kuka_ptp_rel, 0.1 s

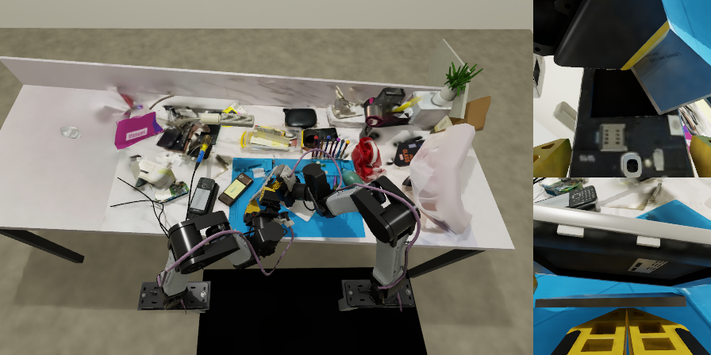R joints 32 114 46 38 -33 -8, 339 10 40, 32 85 -42, 90 -42 -16, 0. L joints -66 114 34 64 -69 105, 288 52 88, 99 8 -10, -13 50 -86, 77. Camera -111 46 962, 47 -2 -88, -1 -100 1

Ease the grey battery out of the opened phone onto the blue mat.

R: PTP_REL {A1 -0.06, A2 -0.11, A3 -0.75, A4 0.50, A5 -0.06, A6 0.00}
L: GRIP(35.4)
